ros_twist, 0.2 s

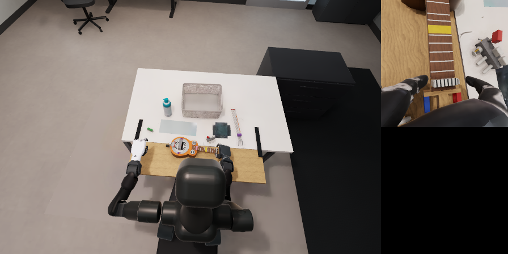R 464 -132 72, 29 45 -85, 96 -14 26, 48, tips -17 88 169, -16 156 178, -33 104 137, -39 104 115, -53 104 115. L 419 338 178, 51 -43 -75, 82 -2 57, 32, tips 42 107 148, 42 164 146, 50 116 106, 63 116 91, 86 113 82. Camera -88 29 1286, 52 3 -86, 8 -100 2

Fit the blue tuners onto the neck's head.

right_twist: {linear: {x: 0.002, y: -0.007, z: 0.014}, angular: {x: 0.00, y: -0.02, z: 0.00}}
right_gripper: {position: 0.054}
right_thumb: {thumb_x: 0.000, thumb_y: 0.000, thumb_z: 0.000}
right_index: {index_x: 0.000, index_y: 0.000, index_z: 0.000}
right_middle: {middle_x: 0.000, middle_y: 0.000, middle_z: 0.000}
right_ring: {ring_x: 0.000, ring_y: 0.000, ring_z: 0.000}
right_little: {little_x: 0.000, little_y: 0.000, little_z: 0.000}
left_twist: {linear: {x: 0.002, y: -0.017, z: -0.003}, angular: {x: 0.00, y: 0.01, z: -0.03}}
left_gripper: {position: 0.038}
left_thumb: {thumb_x: 0.000, thumb_y: 0.000, thumb_z: 0.000}
left_index: {index_x: 0.000, index_y: 0.000, index_z: 0.000}
left_middle: {middle_x: 0.000, middle_y: 0.000, middle_z: 0.000}
left_ring: {ring_x: 0.000, ring_y: 0.000, ring_z: 0.000}
left_little: {little_x: 0.000, little_y: 0.000, little_z: 0.000}
